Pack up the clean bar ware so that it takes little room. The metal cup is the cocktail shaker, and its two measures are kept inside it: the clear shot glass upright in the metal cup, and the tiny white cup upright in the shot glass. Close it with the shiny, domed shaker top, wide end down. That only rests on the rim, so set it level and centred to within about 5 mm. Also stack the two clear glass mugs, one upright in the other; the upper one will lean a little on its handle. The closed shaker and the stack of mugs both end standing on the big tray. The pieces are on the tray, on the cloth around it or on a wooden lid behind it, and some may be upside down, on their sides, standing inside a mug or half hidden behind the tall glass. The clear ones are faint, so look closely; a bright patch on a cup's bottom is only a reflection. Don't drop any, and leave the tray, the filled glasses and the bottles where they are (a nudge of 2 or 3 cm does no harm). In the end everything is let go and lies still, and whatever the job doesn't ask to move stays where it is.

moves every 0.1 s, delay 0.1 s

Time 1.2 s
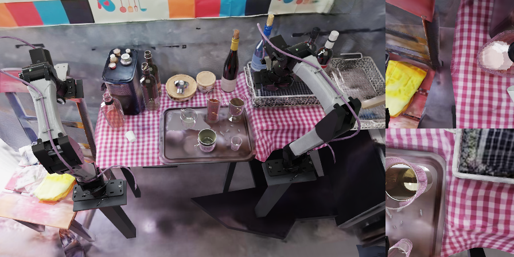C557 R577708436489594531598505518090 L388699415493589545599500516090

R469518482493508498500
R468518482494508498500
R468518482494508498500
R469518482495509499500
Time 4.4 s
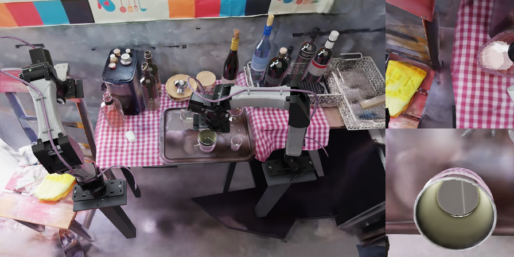C557 R520736399490599512599510501090 L388699415493589545599500516090

R503500498
R504501498
R503500499
hold
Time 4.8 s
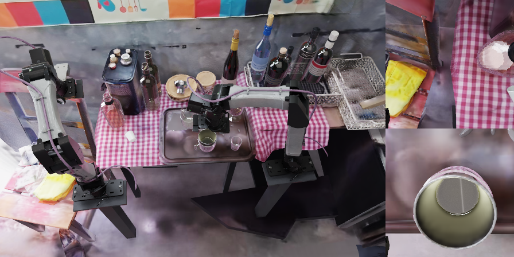C557 R520736399491599512600509501090 L388699415493589545599500516090

hold
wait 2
R497508499500500499500
R495515499500500497500
R494521500500500496500
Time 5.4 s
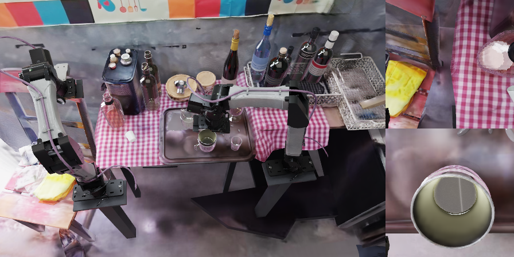C557 R520736399493599512600507501090 L388699415493589545599500516090

R494520502
R494516504501501499500
R496509504
R499510503
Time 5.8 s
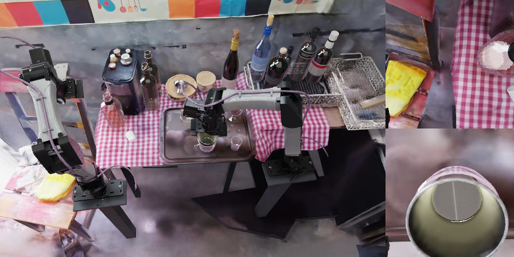C557 R519741398496599511600504501090 L388699415493589545599500516090

R501511503501501498500
R502513503
R504515503501501496500
R504515503501501496500
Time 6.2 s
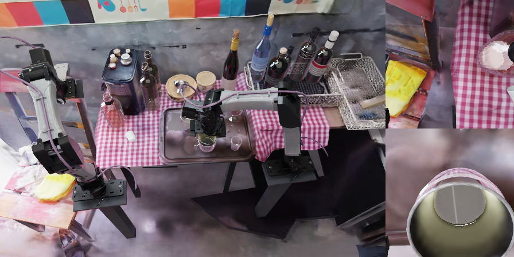C557 R518744398497599511600503500090 L388699415493589545599500516090

R505514503501501496500
R505510503
R505508503
R504506503
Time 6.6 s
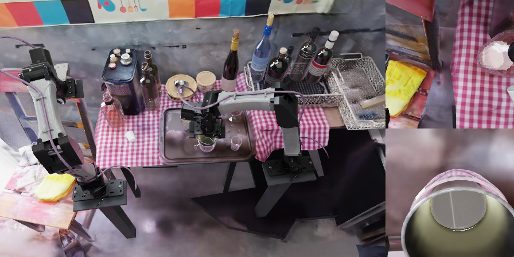C557 R518746398500599510600500500090 L388699415493589545599500516090

R504506503
R504506503
R505506503
R504506503
R503504503
R501501503
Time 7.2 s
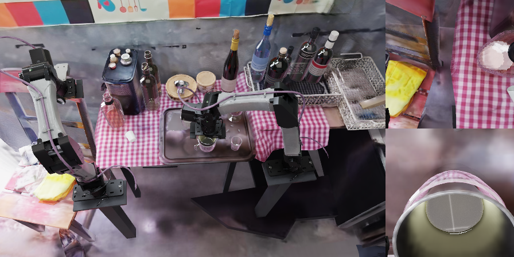C557 R519747399501599511600499500090 L388699415493589545599500516090

R501500502
hold
hold
hold
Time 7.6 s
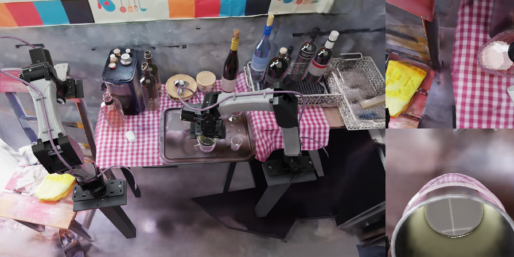C557 R519747399501599512600499500090 L388699415493589545599500516090

hold
R500499500500500501460
R500499500500500501460
R500499500500500501460
R500499500500500501460
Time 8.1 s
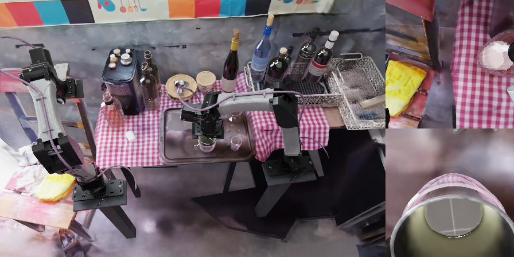C557 R519748399501599512600499500076 L388699415493589545599500516090

R500499499500500500460
R503497499499499499490
R506494498499500498490
R506490498
R507486498
R506482498
R505479498
R502478499
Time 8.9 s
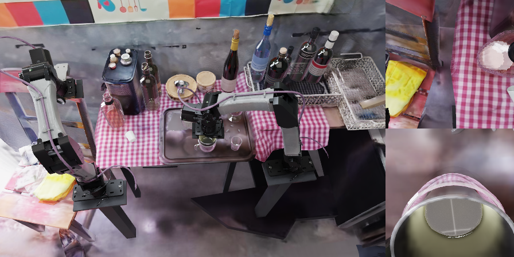C557 R520747399502599511600498500076 L388699415493589545599500516090

R499479500500499501490
R499483500
R499487499
R498487500
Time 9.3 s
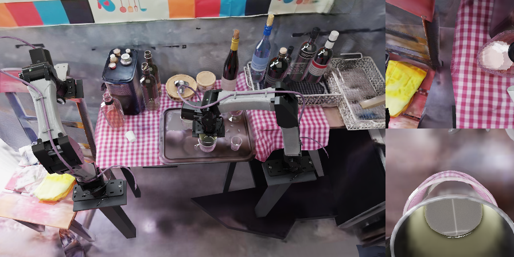C557 R520744399503599511600497500076 L388699415493589545599500516090

R498487500
R498487500
R498487500
R498489500
R499492500
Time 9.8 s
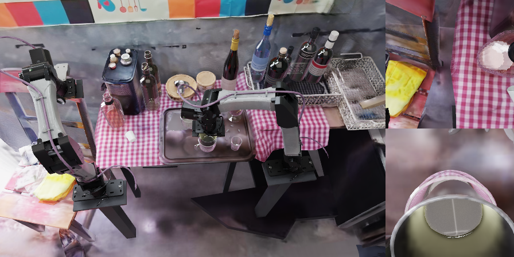C557 R520743399503599511600497500076 L388699415493589545599500516090

R499495500
R499496500
R499498500
hold
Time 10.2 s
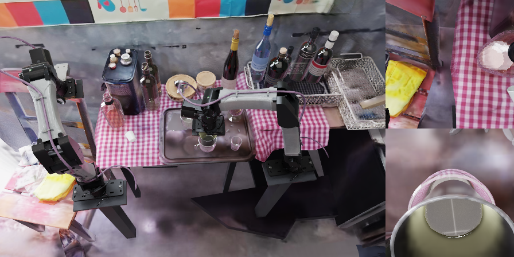C557 R520741399502599511600498500076 L388699415493589545599500516090

hold
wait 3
R503497499499501498490
R508493498499501496490
R509486497499500496490
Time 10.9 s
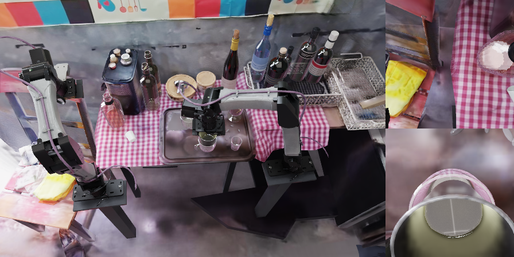C557 R520741399502599511600498500076 L388699415493589545599500516090

R509482497499500496490
R509478498499500496490
R509475498499499496490
R501474499498497497490
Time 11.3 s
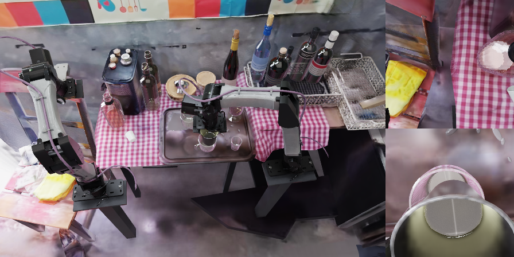C557 R521736399503599511600497500076 L388699415493589545599500516090

R494474500498495499490
R481484505499493501490
R471500508498492500490
R466513510498491499490
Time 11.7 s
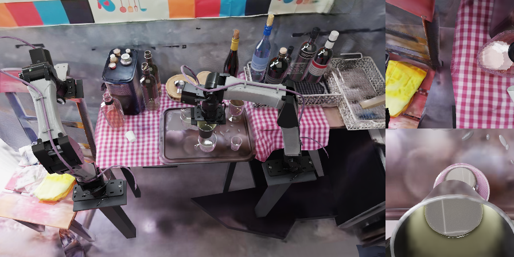C557 R516722400495599513600504506076 L388699415493589545599500516090

R463522513498491498490
R462524513498491499490
R463523512499492500490
R468533508498492497490
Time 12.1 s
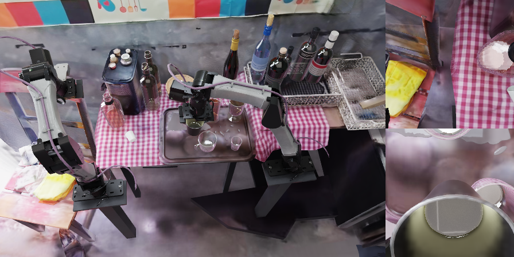C557 R506724403493599512599506513076 L388699415493589545599500516090

R473542505497491495490
R477547502497491493490
R481544501497492493490
R484538501498494496490
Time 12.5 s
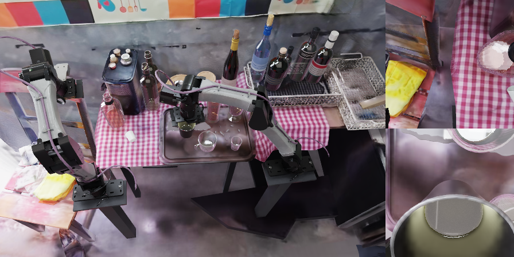C557 R498732405494599511598503521076 L388699415493589545599500516090

R487532500498496498490
R491530499498497498490
R493532499498498497490
R495533498498499496490
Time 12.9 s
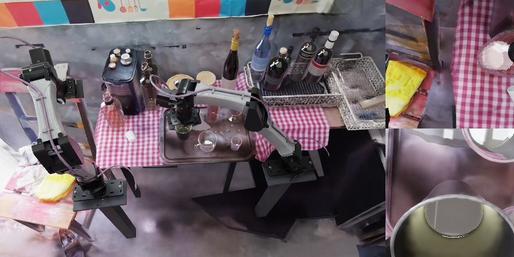C557 R494738406495599511597502526076 L388699415493589545599500516090

R496533499498499496490
R497532499498500496490
R498532499498500497490
R498532499498500497490
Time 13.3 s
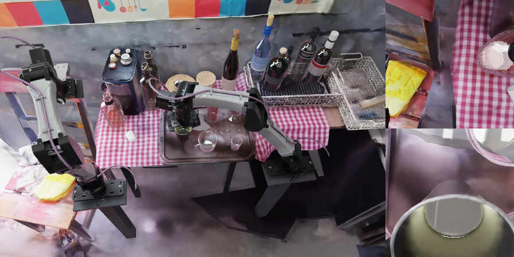C557 R494741406495599511596502527076 L388699415493589545599500516090

R498529498498500497490
R497522499
R497518499
R499518499498500498490
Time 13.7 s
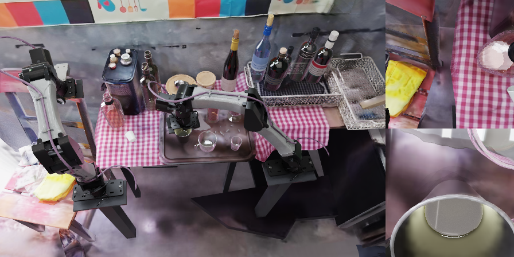C557 R493745406496599511596501527076 L388699415493589545599500516090

R500518498498500497490
R500518498498500497490
R500516498498500497490
R500514498
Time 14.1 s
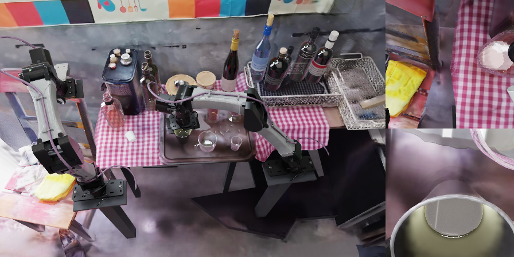C557 R493746406496599510596501527076 L388699415493589545599500516090

R500510499
R500504499
hold
hold
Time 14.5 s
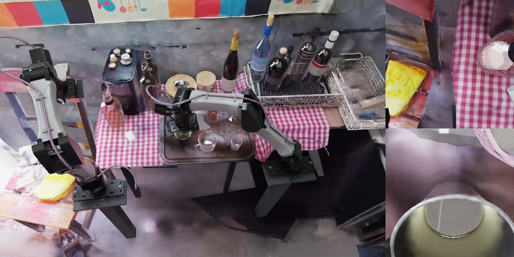C557 R493750406498600509596499527076 L388699415493589545599500516090

R500498500
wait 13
R500499501
R500500500
R499500500500500501515
R499500500500500501515
R500500500500500501514
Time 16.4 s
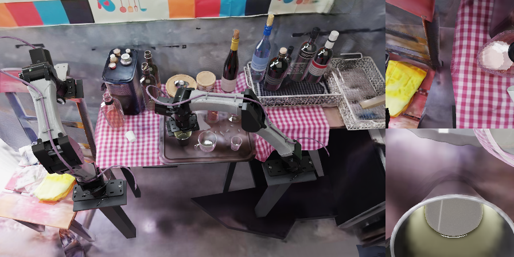C557 R493750406499600509596499527076 L388699415493589545599500516090

R500500500
hold
hold
hold
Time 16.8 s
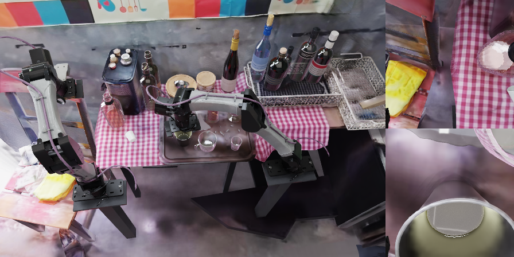C557 R493750406498600509596499527089 L388699415493589545599500516090

R500498500
R499494500
R499491500
R499488500
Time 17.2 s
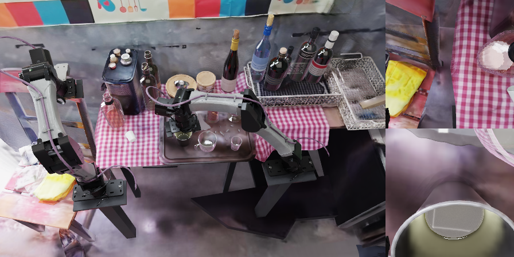C557 R493751406499600509596499527089 L388699415493589545599500516090

R499485500
R499483500
R500484499
R503484499
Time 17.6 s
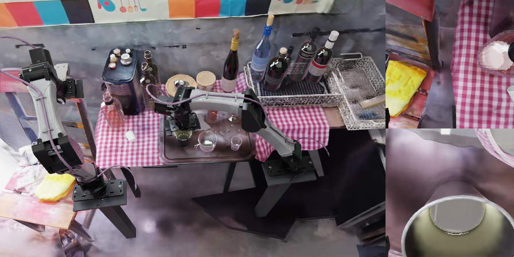C557 R493748406497600509596500527089 L388699415493589545599500516090

R506483499
R516484498499499498500
R525484496498498498500
R534485494497498499500
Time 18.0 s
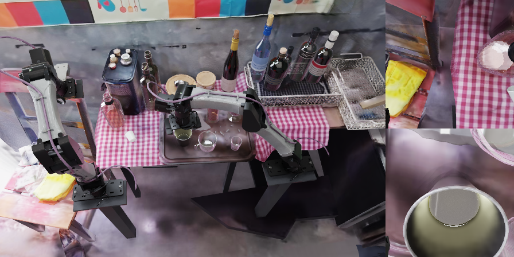C557 R495745405498600509596499527089 L388699415493589545599500516090

R535488495497497500500
R535492496497497501500
R534496496498496502500
R536499495497495501485
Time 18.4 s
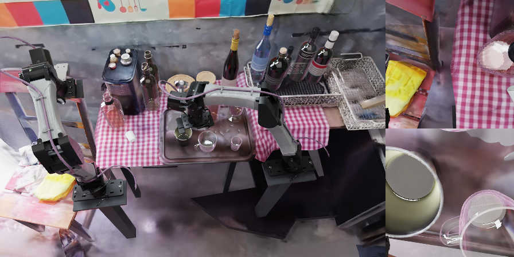C557 R508741403501600506596498528089 L388699415493589545599500516090

R536498495498495502485
R524498497498496502491
R526498498498496502500
R529500498498496501500
